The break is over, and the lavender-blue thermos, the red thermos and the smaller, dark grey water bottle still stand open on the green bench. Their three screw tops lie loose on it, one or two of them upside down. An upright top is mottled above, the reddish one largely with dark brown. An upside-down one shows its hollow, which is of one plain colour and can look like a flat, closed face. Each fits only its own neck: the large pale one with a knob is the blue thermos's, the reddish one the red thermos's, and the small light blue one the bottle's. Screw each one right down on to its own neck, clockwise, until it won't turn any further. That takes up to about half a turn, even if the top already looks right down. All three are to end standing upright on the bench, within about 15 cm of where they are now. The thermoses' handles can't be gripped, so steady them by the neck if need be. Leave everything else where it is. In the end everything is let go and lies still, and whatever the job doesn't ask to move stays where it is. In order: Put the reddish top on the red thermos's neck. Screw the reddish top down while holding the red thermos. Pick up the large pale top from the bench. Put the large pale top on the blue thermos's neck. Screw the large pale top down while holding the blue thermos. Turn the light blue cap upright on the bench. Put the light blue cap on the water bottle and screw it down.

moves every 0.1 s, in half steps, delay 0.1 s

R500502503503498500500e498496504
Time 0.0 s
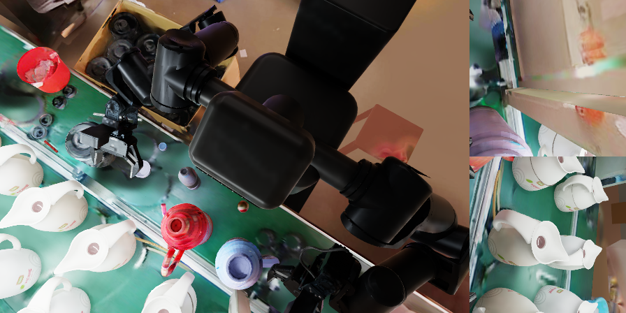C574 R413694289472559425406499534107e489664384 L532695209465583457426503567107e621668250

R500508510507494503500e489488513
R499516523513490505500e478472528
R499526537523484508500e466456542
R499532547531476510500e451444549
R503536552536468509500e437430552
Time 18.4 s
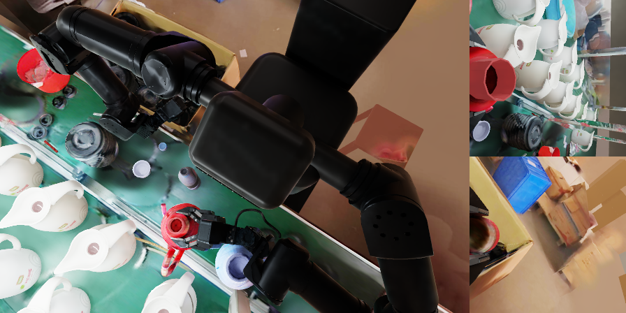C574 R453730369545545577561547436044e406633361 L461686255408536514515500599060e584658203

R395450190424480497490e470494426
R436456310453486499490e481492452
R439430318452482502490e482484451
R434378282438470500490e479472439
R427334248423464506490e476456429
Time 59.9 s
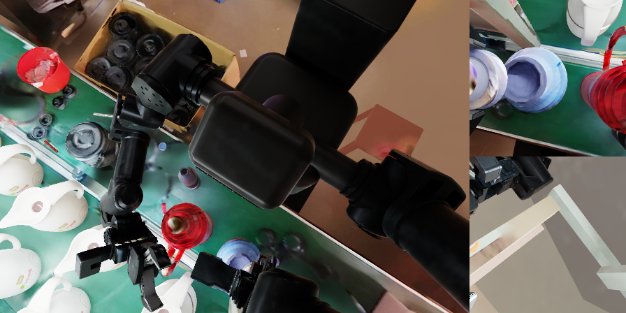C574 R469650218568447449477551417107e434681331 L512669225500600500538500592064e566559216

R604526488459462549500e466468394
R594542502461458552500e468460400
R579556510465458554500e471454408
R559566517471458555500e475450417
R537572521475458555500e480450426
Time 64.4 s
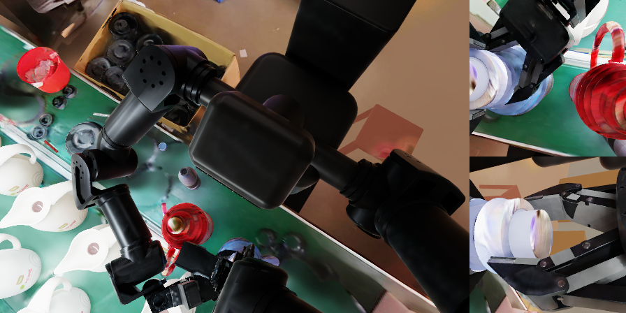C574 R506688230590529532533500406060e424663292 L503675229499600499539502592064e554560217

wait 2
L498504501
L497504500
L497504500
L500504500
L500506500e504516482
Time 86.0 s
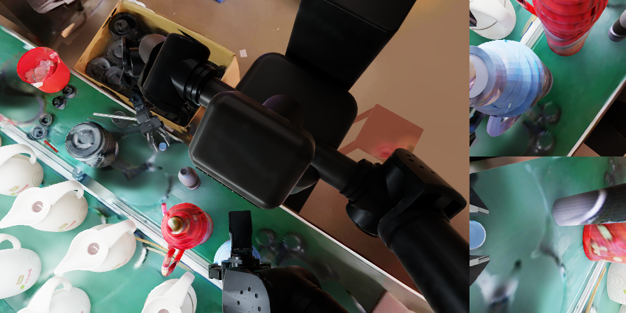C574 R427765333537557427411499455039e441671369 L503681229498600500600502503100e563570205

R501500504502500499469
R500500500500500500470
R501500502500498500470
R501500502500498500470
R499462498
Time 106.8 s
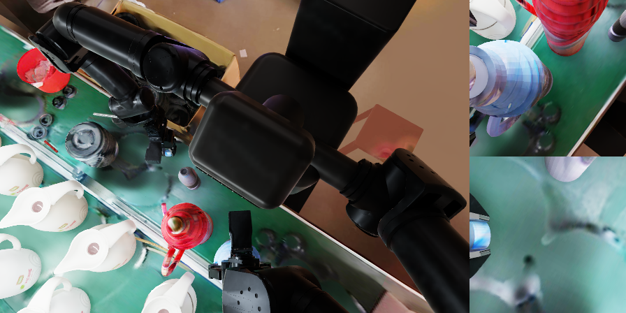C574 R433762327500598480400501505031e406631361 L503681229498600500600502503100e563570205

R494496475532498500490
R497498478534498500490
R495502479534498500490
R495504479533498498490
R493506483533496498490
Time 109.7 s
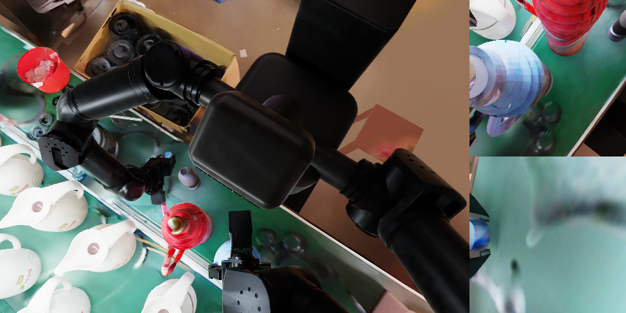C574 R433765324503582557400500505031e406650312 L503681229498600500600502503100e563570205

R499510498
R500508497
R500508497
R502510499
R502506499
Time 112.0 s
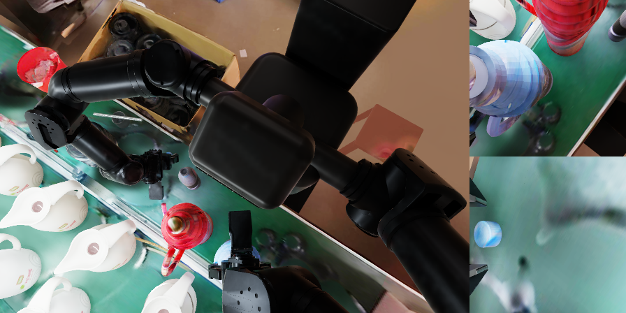C574 R432763324501591541400500504064e402643326 L503681229498600500600502503100e563570205

R503466500466502500500
R503466505468504500500
R503466505468504500500
R502466506468502500500
R503466508468502500500
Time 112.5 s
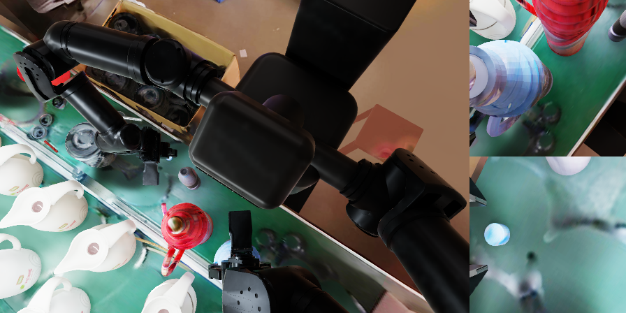C574 R432754324500600508400500503064e402631351 L503681229498600500600502503100e563570205

R502480506483504500500
R503492508
hold
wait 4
R498502497493500500500e505496511
R497506500480502502500e517488534
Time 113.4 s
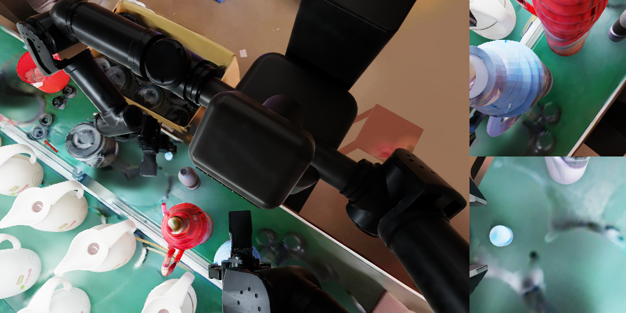C574 R432751324500600499400500505064e406627362 L503681229498600500600502503100e563570205

R504502512472502502500e527480552
R513498525480500499500e524480544
R513500522493500497500e512490521
R505500511
R502500503
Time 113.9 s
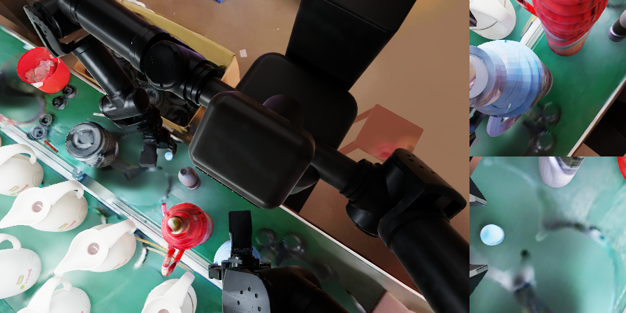C574 R432751324499598482400500504064e410624369 L503681229498600500600502503100e563570205

R502500503
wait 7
R500520503e490514483
R500564503502502499500e473544445
R503596508e467570418
R506582505503496500500e475562427
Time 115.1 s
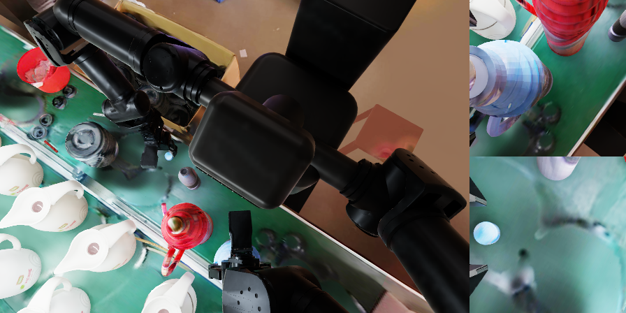C574 R432759324499598482400500507064e407628365 L503681229498600500600502503100e563570205

R502540503e491530463
R503510500
R501502504
hold
hold
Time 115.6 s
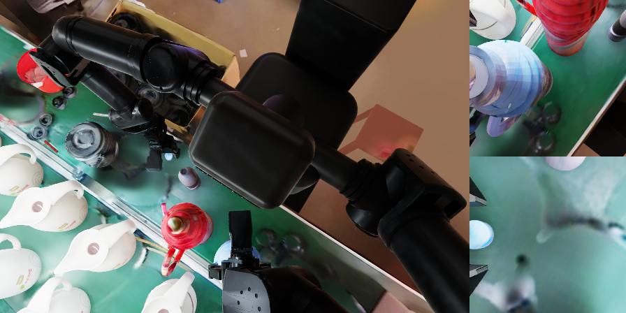C574 R432767325499598483400499505064e405635357 L503681229498600500600502503100e563570205

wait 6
R502500499500500500460
R502500499500500500460
R500500500500500500460
R500500500500500500466
R500500500500500500470
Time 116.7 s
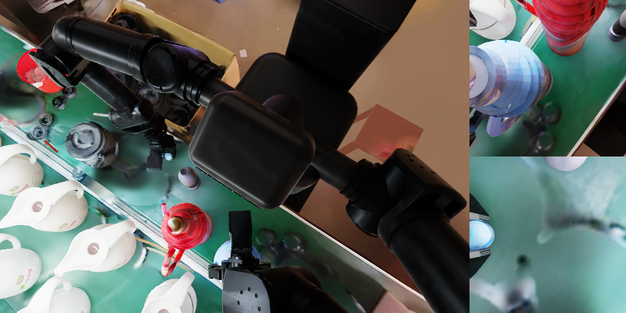C574 R433767325499598483400500505031e405634357 L503681229498600500600502503100e563570205

R500500500500500500470
R500500500500500500470
R500464500
R500426500
R493408493
R490406485
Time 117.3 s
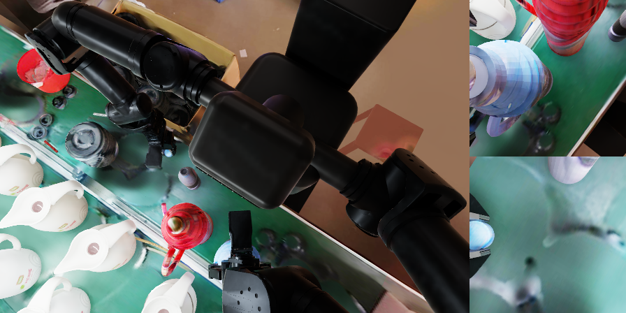C574 R434758327500599485400501503031e407628364 L503681229498600500600502503100e563570205

R491406487
R491406487
R490444490
R490480490
R495496496
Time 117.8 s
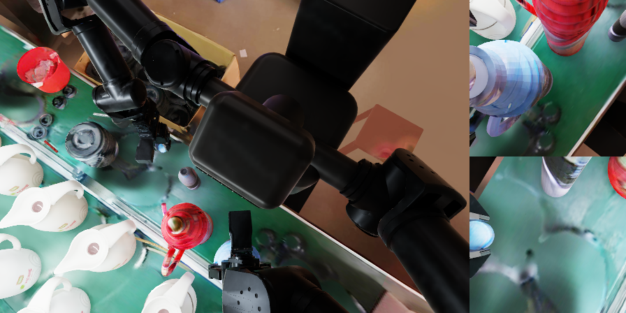C574 R433740325499599483400500504031e417617379 L503681229498600500600502503100e563570205

R495498496
R495498496
R495498496
R495498496
R496498498
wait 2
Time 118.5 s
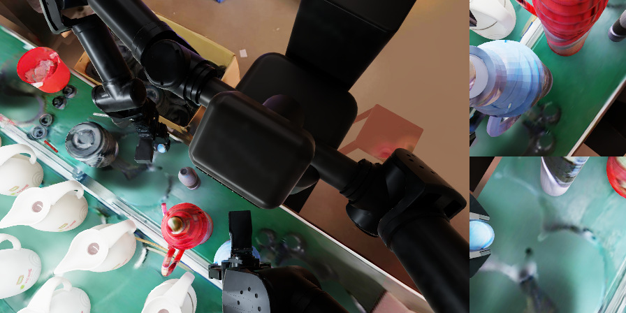C574 R433740325499599483400500504031e417617379 L503681229498600500600502503100e563570205

hold
hold
L500500500500500500486
L500500500500500500486
L500500500500500500490
hold
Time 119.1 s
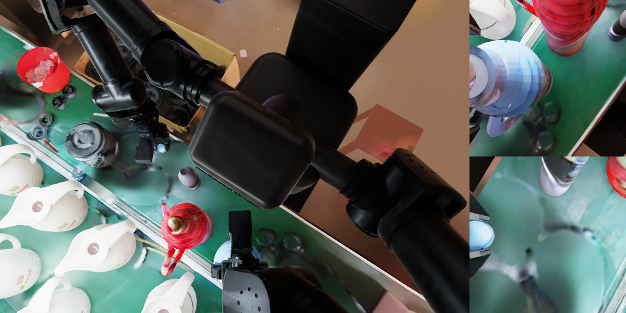C574 R433739325499599483400500504031e417617380 L503681229498600500600502503087e564570205

hold
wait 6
L496472505505502504500e531496502
L489420515510506515500e587492509
L482402516511506522500e600494513
L486440508503504515500e556496509
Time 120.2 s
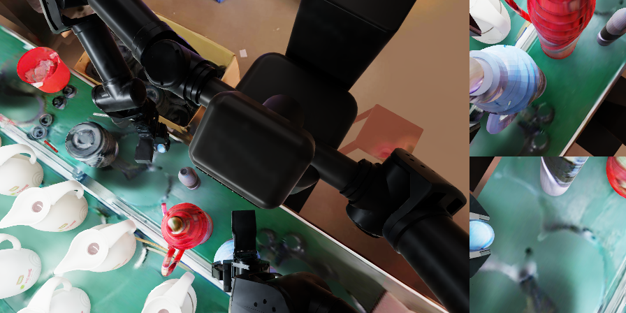C574 R433739325499599483400500504031e417617380 L502672231493600506600507501086e571570206

L494482502
L498496501
L497496500
L497496500
L496496501
L496496501
L498496501
L498496501
L498496501
L497496502
L497496502
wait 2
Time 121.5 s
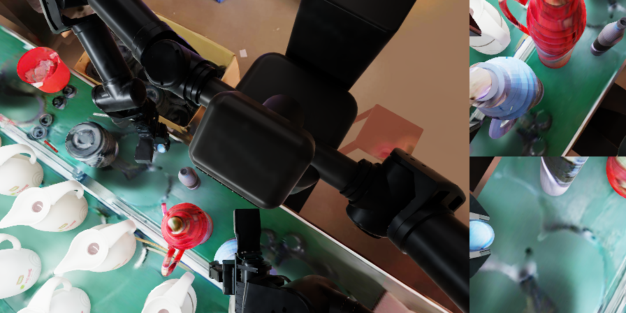C574 R433739325499599483400500504031e417617380 L501668232489599507599511500086e577569207

hold
hold
L498500501e502502499
L495502506502502503500e501508494
L489504515507504507500e502514489
L483504524511506509500e503522483
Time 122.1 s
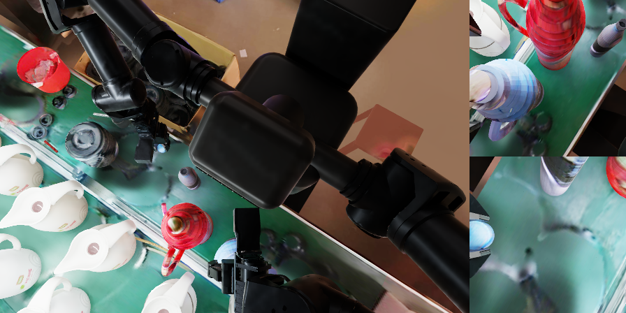C574 R433739325499599483400500504031e417617380 L500668233487599507599513499086e577570206

L478502531514508512500e501530477
L469502536516510516500e503538473
L466500542520510518500e504546470
L465496547522508521500e508554470
L463492548525508524500e512560469
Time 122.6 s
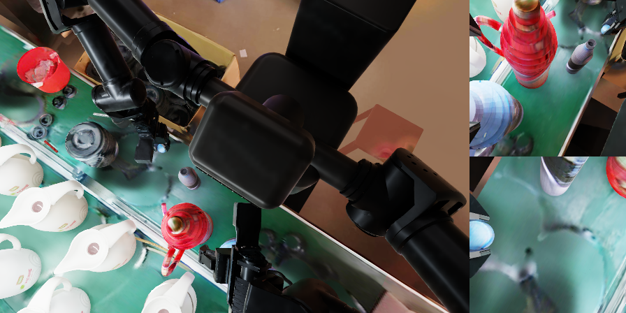C574 R433739325499599483400500504031e417617380 L493667241475594522596527494086e579579201

L464488550527508525500e514566471
L462482547529506526500e518570473
L461476542529504531500e523576477
L465470537530500532500e528580480
L469468529530498532500e532582487
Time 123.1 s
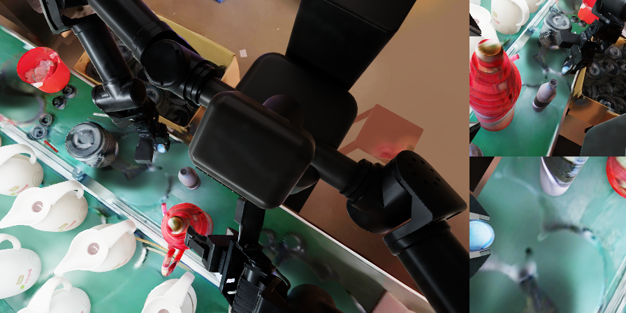C574 R433739325499599483400500504031e417617380 L483662253454577544586552498086e583596194

L472466520530496532500e537582493
L477464509530492532500e542582500
L482466496529490531500e547578508
L490470485526488530500e550574516
L496474473525482529500e556568524
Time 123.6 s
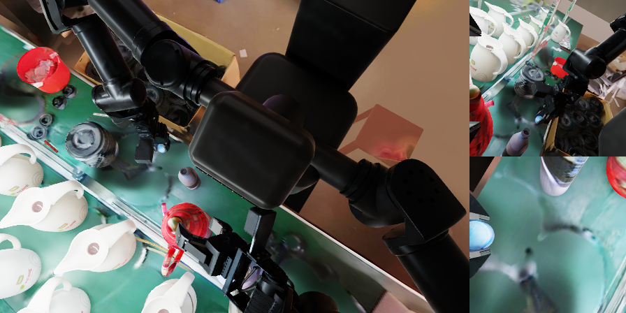C574 R433739325499599483400500504031e417617380 L476652256432547556565574517086e594615194

L504482468524480527500e561560530
L513490464520482525500e561550538
L523500459518480522500e562538542
L530508456514478517500e564524545
L538518461512480514500e562512549
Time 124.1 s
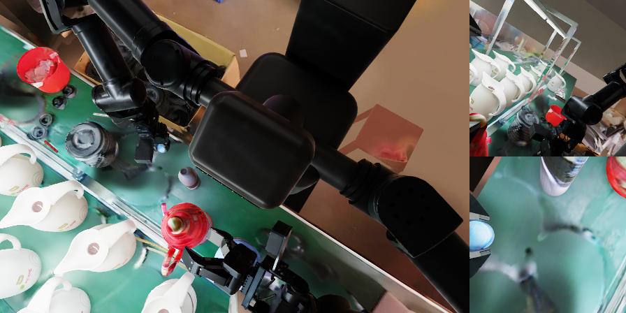C574 R433739325499599483400500504031e417617380 L479647246415519549541582539086e609627203

L546524468508482511500e558500547
L552534473507484507500e554488548
L558536481505488504500e548476544
L559540490504492499500e541466540
L562540500502494496500e533456533
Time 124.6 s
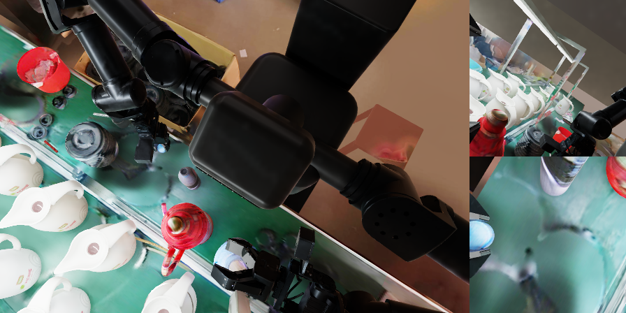C574 R433739325499599483400500504031e417617380 L491652240408508538527584548086e622624214

L565544513503498493500e524448527
L566540524503504493500e514440517
L568540533504508492500e503438508
L568538540506510488500e496438501
L568534547508514487500e487438495
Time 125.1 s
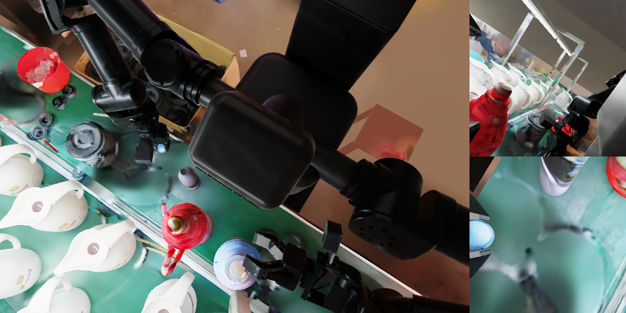C574 R433739325499599483400500504031e417617380 L507660244409510540530582548086e626611219

L567526553509518489500e478444486
L565522557512520489500e471448479
L563516558514522488500e464454474
L564510560514524488500e460460472
L563504558516524488500e455466468
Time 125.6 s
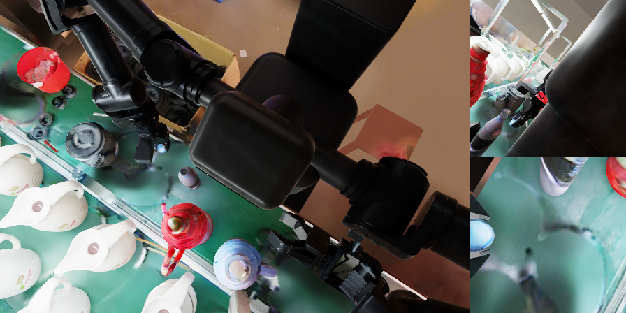C574 R433739325499599483400500504031e417617380 L523665258418514556545575548086e620598215

L561500558519524489500e453474465
L558496554520524491500e450482464
L555490549520524491500e451488466
L551488545520522491500e452494468
L545486539519520492500e454498469
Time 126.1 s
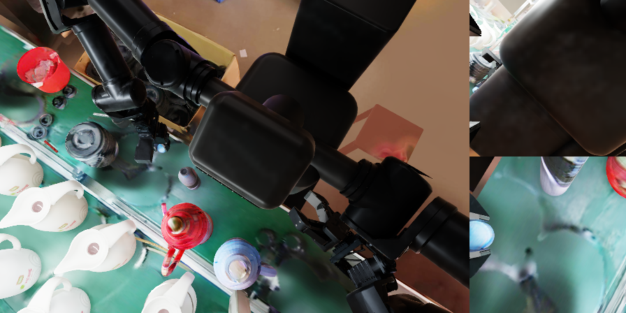C574 R433739325499599483400500504031e417617380 L538663272433509574561564548086e609592207

L542486534518518494500e458502471
L538484529518518494500e463506475
L533484526517516493500e468508479
L527486520514512495500e471506484
L520490515510510497500e475506486
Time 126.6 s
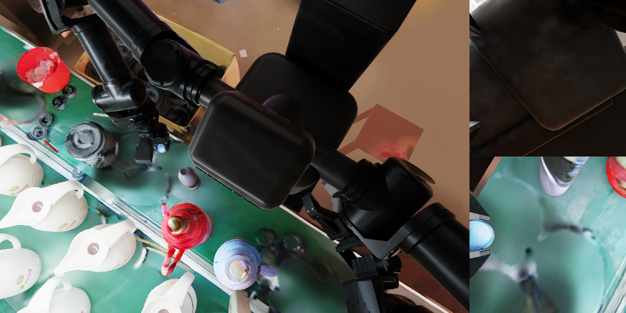C574 R433739325499599483400500504031e417617380 L547659279445500583570554547086e600592201

L515492511508508497500e483504490
L510494507505504497500e491502494
L507498503e496500498
L504498502
hold
